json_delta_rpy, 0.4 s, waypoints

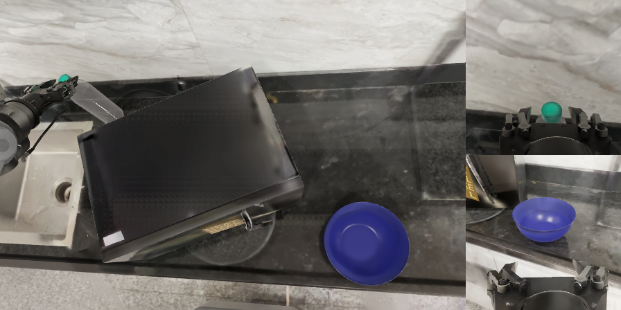R 300 -435 116, 76 33 -56, 40 -92 0, 88. L 852 366 240, 77 8 -63, 11 -99 0, 61. Camera 476 -193 885, 27 18 -95, 5 -98 -17

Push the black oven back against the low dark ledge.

{"right": {"position": {"x": 19.0, "y": 121.4, "z": -17.7}, "rotation": {"roll": 8.9, "pitch": -19.3, "yaw": 12.4}}, "left": {"position": {"x": -88.2, "y": 12.0, "z": 13.0}, "rotation": {"roll": 0.9, "pitch": -5.3, "yaw": -2.4}, "grip": 0.71}}
